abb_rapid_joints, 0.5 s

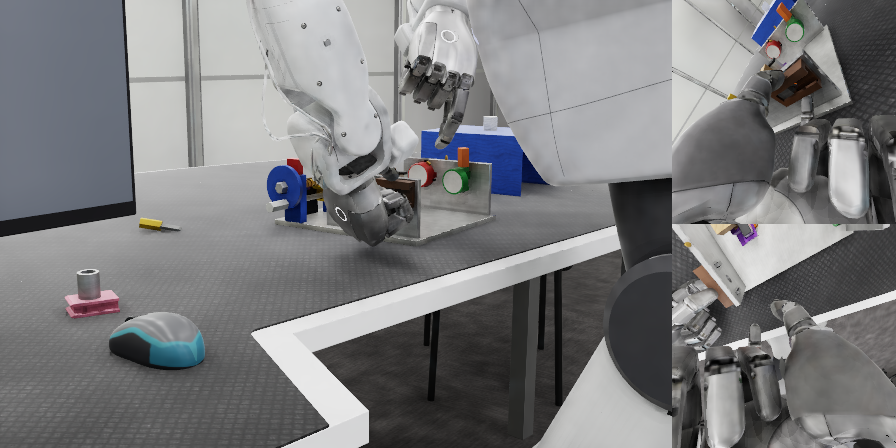R joints 133 -7 -54 113 -122 -23 20, 263 5 143, 24 -1 -97, 46 -88 12, 30, tips -52 -77 196, -49 -115 196, -28 -79 94, -8 -80 88, 11 -86 81. L joints 108 -35 -75 112 43 3 17, 296 66 71, 9 -100 -2, -1 2 -100, 32, tips -50 79 191, -50 124 193, -26 85 90, -5 87 85, 13 92 75. Camera -397 926 251, 67 -72 -20, -73 -68 0
T_ROB_R: MoveAbsJ [132.8,-7.0,-53.5,113.3,-122.3,-23.5,19.7], vmax, fine, tool0;
T_ROB_R: g_MoveTo 29.7;
T_ROB_R: Set_thumb [-52.1,-77.2,196.0];
T_ROB_R: Set_index [-49.2,-114.7,195.9];
T_ROB_R: Set_middle [-28.1,-78.8,94.2];
T_ROB_R: Set_ring [-7.5,-80.3,88.3];
T_ROB_R: Set_little [11.3,-86.3,80.9];
T_ROB_L: MoveAbsJ [107.6,-34.8,-74.9,112.0,42.8,2.7,17.4], vmax, fine, tool0;
T_ROB_L: g_MoveTo 32.4;
T_ROB_L: Set_thumb [-49.9,78.8,190.7];
T_ROB_L: Set_index [-50.3,123.7,192.6];
T_ROB_L: Set_middle [-26.5,84.6,90.3];
T_ROB_L: Set_ring [-5.0,87.1,84.7];
T_ROB_L: Set_little [12.7,92.3,75.1];

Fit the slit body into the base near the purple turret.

T_ROB_R: g_MoveTo 30.6;
T_ROB_R: Set_thumb [-51.9,-77.8,195.8];
T_ROB_R: Set_index [-49.0,-114.2,195.8];
T_ROB_R: Set_middle [-28.1,-78.7,94.4];
T_ROB_L: MoveAbsJ [106.3,-34.5,-74.6,110.8,42.6,3.1,17.7], vmax, fine, tool0;
T_ROB_L: g_MoveTo 19.7;
T_ROB_L: Set_thumb [-50.2,78.0,191.0];
